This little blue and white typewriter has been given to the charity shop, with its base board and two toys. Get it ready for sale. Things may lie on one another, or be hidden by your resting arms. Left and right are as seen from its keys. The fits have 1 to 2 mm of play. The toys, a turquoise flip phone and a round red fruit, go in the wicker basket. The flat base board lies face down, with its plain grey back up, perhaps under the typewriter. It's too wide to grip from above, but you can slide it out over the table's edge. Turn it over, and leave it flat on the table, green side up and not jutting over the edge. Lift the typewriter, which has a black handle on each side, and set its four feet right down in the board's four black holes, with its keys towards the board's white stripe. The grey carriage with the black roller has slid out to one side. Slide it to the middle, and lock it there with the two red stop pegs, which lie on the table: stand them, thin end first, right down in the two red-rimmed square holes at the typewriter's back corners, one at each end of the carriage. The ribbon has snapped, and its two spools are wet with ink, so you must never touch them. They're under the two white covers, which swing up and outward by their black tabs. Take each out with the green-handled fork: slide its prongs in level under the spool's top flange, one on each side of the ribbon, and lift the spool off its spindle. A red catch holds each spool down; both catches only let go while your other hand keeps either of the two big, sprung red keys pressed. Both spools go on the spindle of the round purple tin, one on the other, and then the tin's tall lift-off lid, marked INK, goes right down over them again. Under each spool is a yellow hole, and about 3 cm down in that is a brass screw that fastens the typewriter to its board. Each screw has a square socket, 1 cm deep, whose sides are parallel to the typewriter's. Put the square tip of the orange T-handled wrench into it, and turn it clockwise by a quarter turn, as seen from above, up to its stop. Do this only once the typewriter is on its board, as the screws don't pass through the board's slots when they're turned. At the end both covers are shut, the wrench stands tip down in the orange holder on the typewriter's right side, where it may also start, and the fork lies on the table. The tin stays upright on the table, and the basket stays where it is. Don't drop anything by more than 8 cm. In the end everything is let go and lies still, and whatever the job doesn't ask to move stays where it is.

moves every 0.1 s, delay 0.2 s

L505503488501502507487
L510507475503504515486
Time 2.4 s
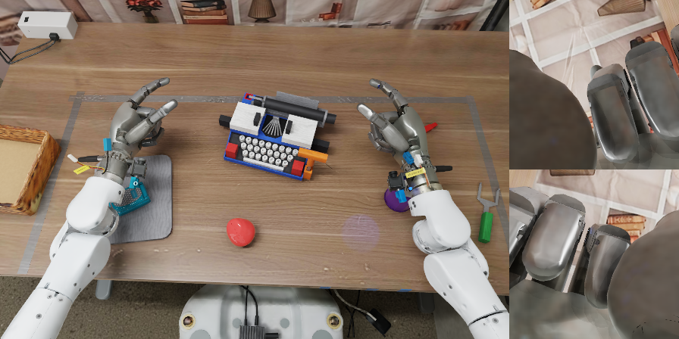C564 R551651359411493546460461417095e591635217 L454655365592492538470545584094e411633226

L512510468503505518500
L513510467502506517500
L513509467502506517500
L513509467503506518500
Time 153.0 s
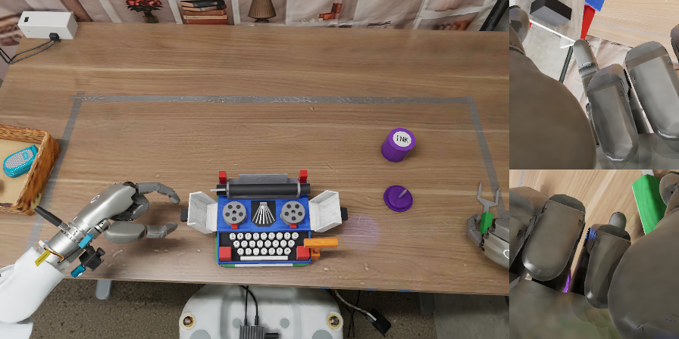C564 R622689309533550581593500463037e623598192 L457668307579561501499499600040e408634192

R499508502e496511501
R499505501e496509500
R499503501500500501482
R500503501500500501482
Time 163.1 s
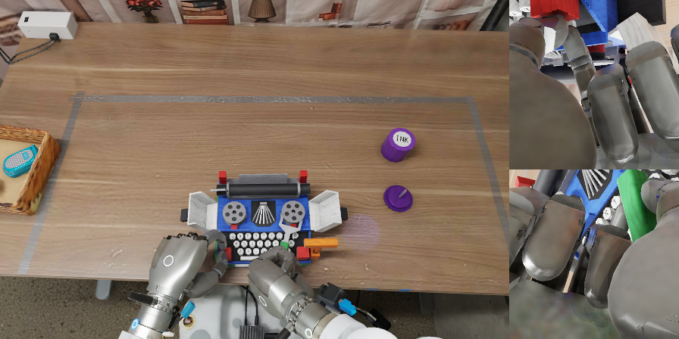C564 R509675289526549583596498471014e606625204 L482681293545582537475472593000e424628162

R502499506 L500504499
R501500502 L500503499
L500503499
L500503500
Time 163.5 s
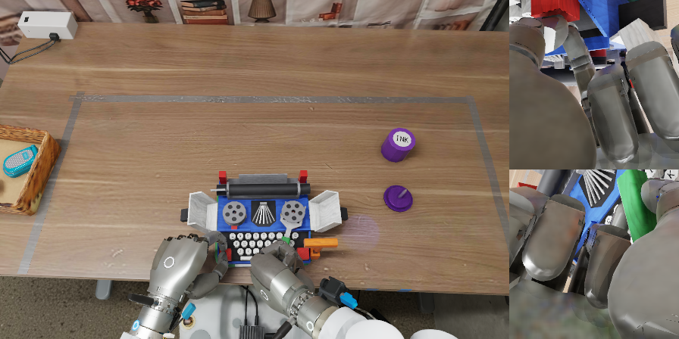C564 R510675291526549583596498471014e606625204 L482682292545582537475472593000e424628162

L500503500
hold
hold
hold
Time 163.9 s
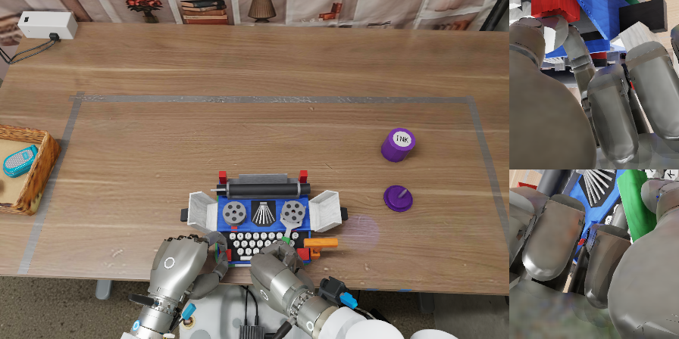C564 R510675291526549583596498471014e606625205 L482682293545581537475472593000e424628162

L500501500
L500502500
L500502499
L500502499
L500502499
L500502499
L500502499
L500502499
L500502499
L500502499
L500502499
L500502499
L500502499
L500502499
L500502499
R500497500 L500502499
R500494500 L500502499
R500491501 L500502499
R500490501 L500502499
R500485501 L500502499
R500480501 L500502499
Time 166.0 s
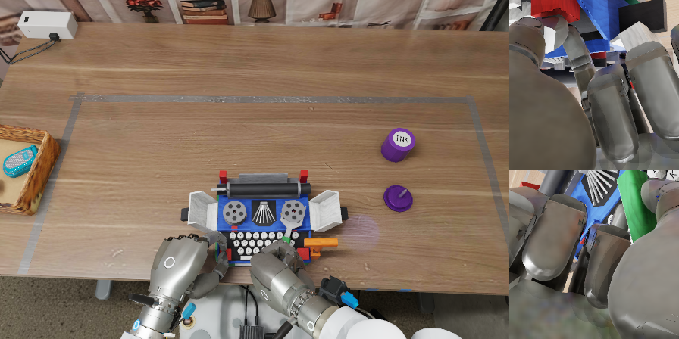C564 R510673291526549583596498471014e606625205 L482682293545581537475472593000e424629162

R504471504501499500490 L500495501
R508464506501497500490 L500488502
R509466508502497500490 L500485503
R520469515503495500490 L508478495499503502500
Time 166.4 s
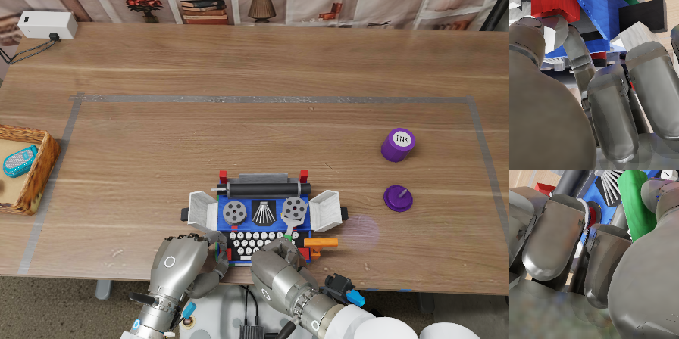C564 R511664290524551583596497474014e609621208 L482681293545582536476473593000e424628161

R529471519502491500490 L515470490498506503500
R537478526503493498490 L521465491499508503540
R538488528503494498490 L523470493499508503540
R536496525501494499490 L523472494499508503540
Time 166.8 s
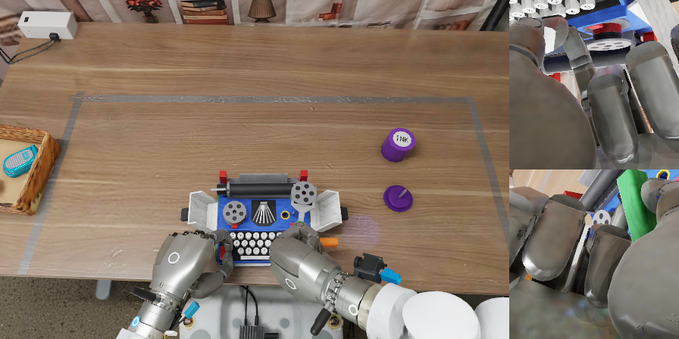C564 R519654296514550586599499485014e618609210 L487673290543585529484476596016e423627160

R525499516e503493491 L514480498501505501524
R525500514500499499490e499504488 L515480498501505501510
R526500513499496500490 L520479495499507503500
R537500520500496499490 L525472496499508503500
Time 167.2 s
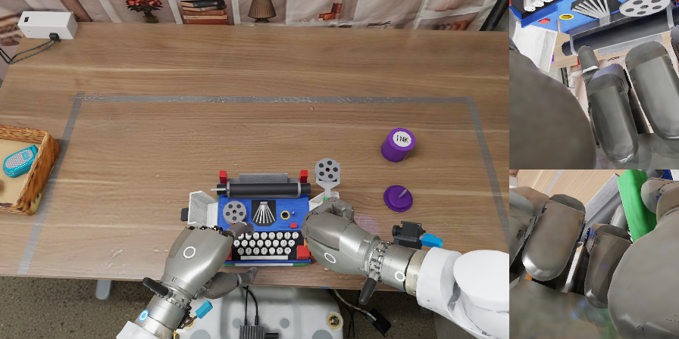C564 R529653303507549587600498492014e623599208 L494667287542588523493478597057e422628162

R526500513e499502491 L517478499500505501500
R526501509500500500490e498507487 L517478498500505501500
R529500507500498501490 L520478496499507503500
R539500511 L525471496500508503500
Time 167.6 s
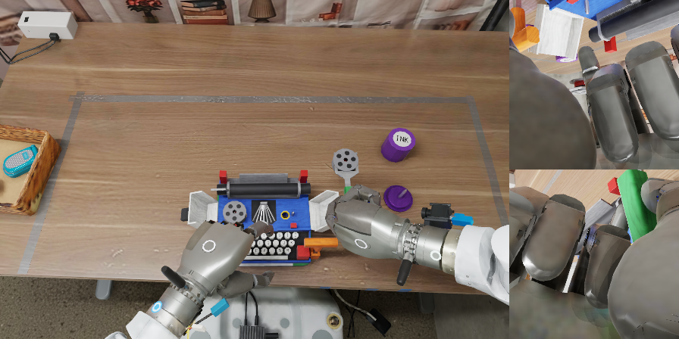C564 R540653308503549587600498498014e623598204 L502660285540590516503482598057e423631166

R526501506 L516478499501505501500
R526501500499500500490 L518477499500506501500e501510520
R531500495e498504480 L522477496498508503500e505514528
R539501496e497504477 L527470496500509503500
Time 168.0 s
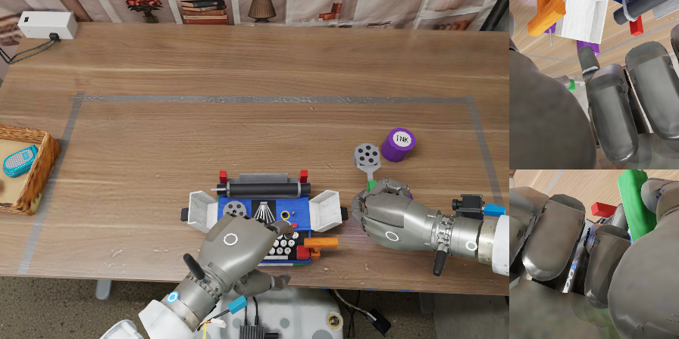C564 R551653310501549587600498500014e623598199 L509654283537593509512486598057e425635173

R536507492500503501490 L516478499501505501500
R534512489500505500490 L507487501
R527514488499505500490 L501495501
R519519492499506501490 L501496501
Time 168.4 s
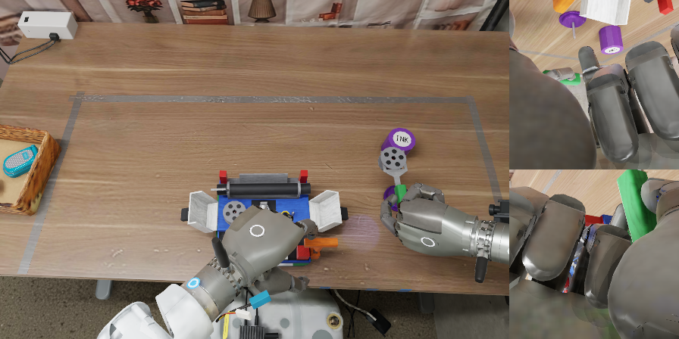C564 R566655308504548587600497497014e622599191 L515647281534594505521487597057e427638180

R515524495500507501490 L501496501
R512526495499506500490 L501496501
R506519495499504500490 L500497500
R503515497
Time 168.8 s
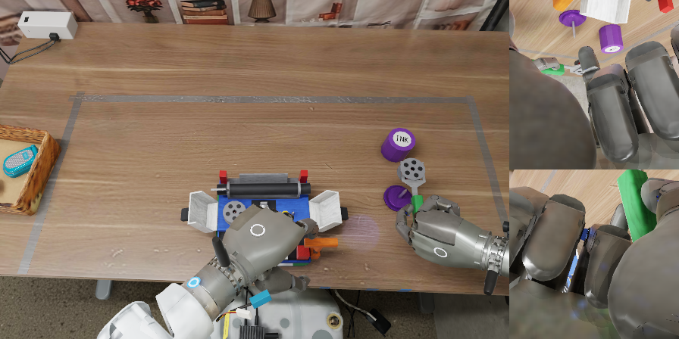C564 R573663306511548587599497489014e620602184 L516646281535594505521487597057e427638181

R501514498499502501490
R501514498
R500511499500502501490
R501509500
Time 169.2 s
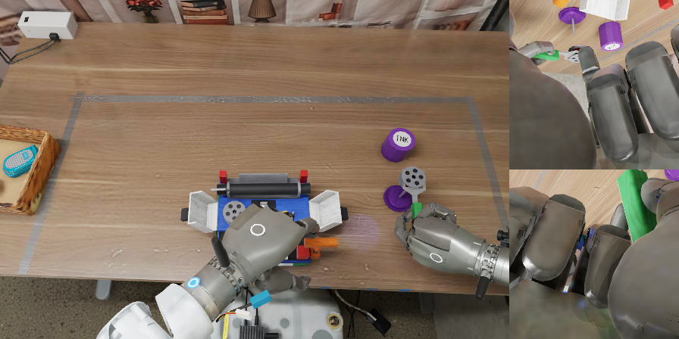C564 R574668305513549586599498486014e619603183 L516646282535593506521486597057e427638181

R500509499499502500490e500499500
R501508500
R500508499
R500507499
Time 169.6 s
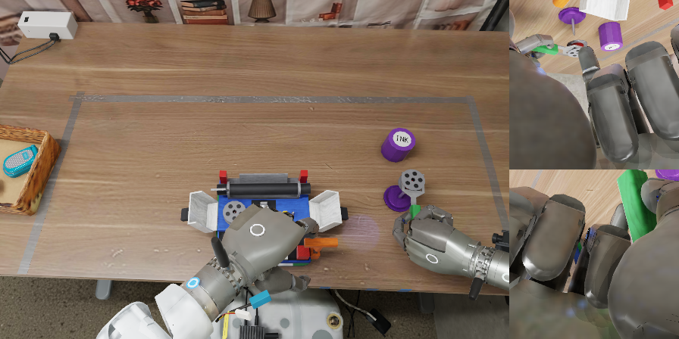C564 R574671306515549586599498484014e618604183 L516646282535593506521486597057e427638180

R500503499
hold
hold
hold
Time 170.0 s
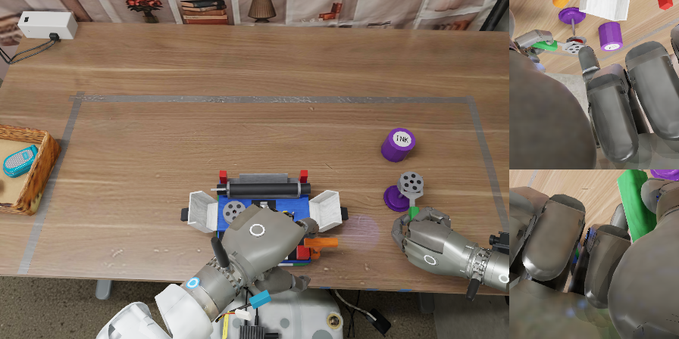C564 R574672305515549586599497484014e618604183 L516646282535593506521486597057e427638180

R499503498500502503490
R499506497499504506490
R499507496499503504490
R500506498
R499506499
R499508499
